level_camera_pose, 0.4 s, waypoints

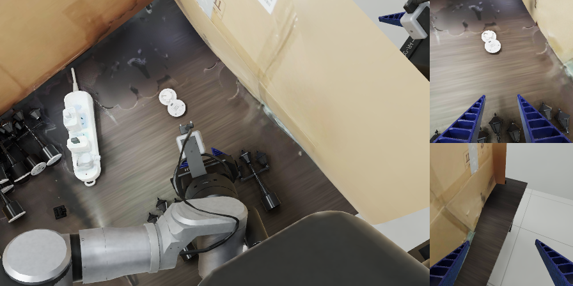R 267 779 371, -66 56 50, 59 -1 81, 103. L -29 948 204, -15 74 66, 95 -8 31, 51. Camera 1013, 0 97 23, 100 0 0
R567695343434556550559499581103 L493737301485574566595492531051

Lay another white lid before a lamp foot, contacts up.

L480741325495538592600500506052
